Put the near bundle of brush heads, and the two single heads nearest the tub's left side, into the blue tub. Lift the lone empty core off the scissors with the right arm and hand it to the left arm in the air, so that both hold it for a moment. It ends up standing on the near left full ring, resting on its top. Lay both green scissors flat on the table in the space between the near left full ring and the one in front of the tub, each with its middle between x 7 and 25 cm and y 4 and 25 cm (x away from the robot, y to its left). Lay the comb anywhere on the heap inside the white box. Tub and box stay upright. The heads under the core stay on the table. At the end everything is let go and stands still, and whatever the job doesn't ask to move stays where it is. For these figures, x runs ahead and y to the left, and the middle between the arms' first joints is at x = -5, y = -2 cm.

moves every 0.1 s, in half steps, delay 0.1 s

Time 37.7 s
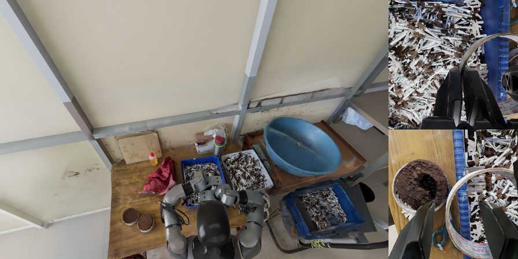C548 R518748337467594500497499600041e568710328 L521747356534594501505499400003e475705329

R500502494 L498498504
R500502496 L500498504
R505478488
R509456479
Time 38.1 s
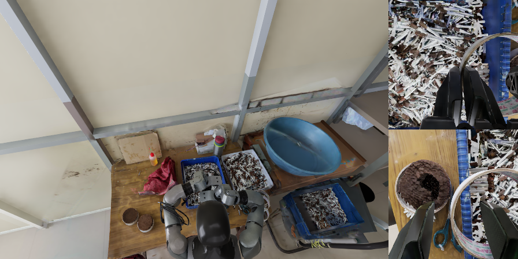C548 R518748336466594499495500600042e569708328 L521747356534594502505500400003e474705329

R520456475502484498500
R526472474504466496500
R533492482512446493500 L478494495502498498497
R535500486519434491500e551462459 L459488487504496496497
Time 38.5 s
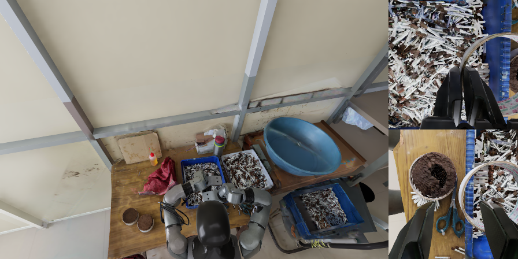C548 R522740334467594499488497599042e573699325 L521747356534594502505500400003e474705329

R537508492523428491500 L422492471504496496497
R535510492521426491500 L399498457502498494497
R532516494521426491500 L381500452504498494497
R532520498523426491500 L385498448507500492497
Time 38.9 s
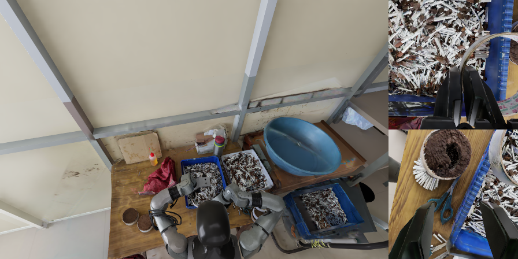C548 R528740332471596498450487586042e582694318 L507745354535593507511503401003e460706325

R530528498523428491500 L387498447507502492497
R528532500523428491500 L387498449507502492497
R528536502523430491500 L387498451507504492497
R530540502523430491500 L387496453507504490497
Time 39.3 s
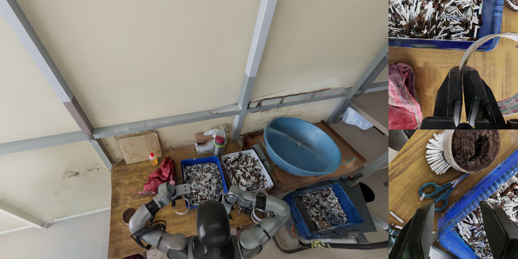C548 R534745331477597499415481549042e587696313 L479746345537592514517508402003e441704302

R530544502523430491500 L387498455509504489497
R532546502523428491500 L382502458509502489497
R530544502523430491500 L380512458507500488497
R530540500523430491500 L375520456507496488497
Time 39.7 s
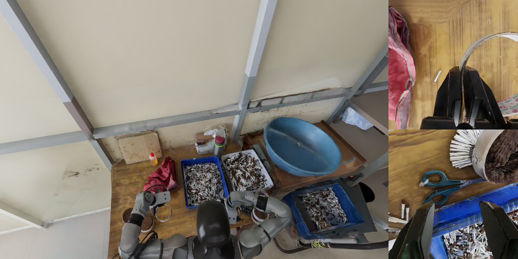C548 R539752331481598504402480505042e589699311 L457745337540590518518512402003e438695283

R526534500521430491500 L375526456505494490497
R526532500521430489500 L379526454503492492497
R522534501521430489500e502526500 L408530464502492496497
R520536501521430491500e504532500 L432534471502492498497
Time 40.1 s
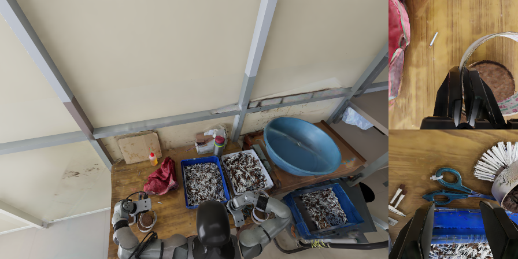C548 R543758331482598509409487461042e590701311 L437749331546586522520515403003e438696282

R512536507523430491500 L463524480500494500497
R507536512527432492500 L477512484498494500497
R501524508516454493500 L487504487496494502497
R504510506508480497500 L489504489494494502497
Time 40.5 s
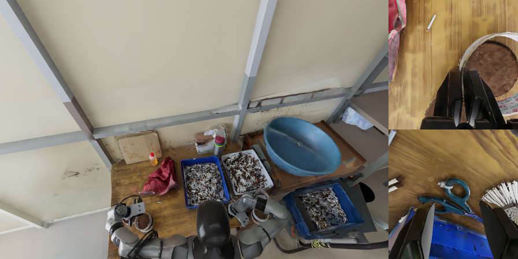C548 R545764331482598512429495430042e590706311 L432752329547585524521516404003e437699285

L491504487494496502497
L493504488494496502497
R502502498 L493504491
R502504496 L496502494
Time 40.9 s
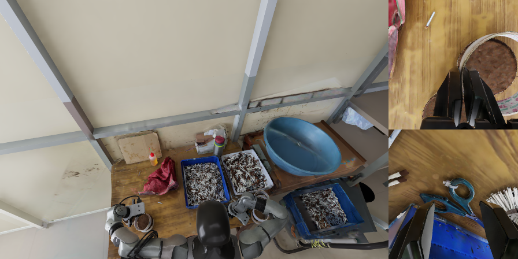C548 R545765333482597515436499423042e589707312 L431752328546586524522515404003e437699285

R502504498 L498502496
L498502498
hold
hold
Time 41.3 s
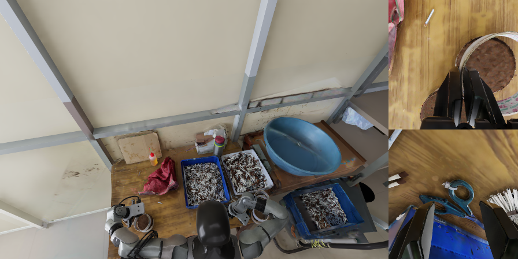C548 R545766332482597514436499423042e590707312 L431753328545586524523515404003e437699285

L496516500500500504497
L490530499499500508497
L492532499499500508497
L496526500
L503514508
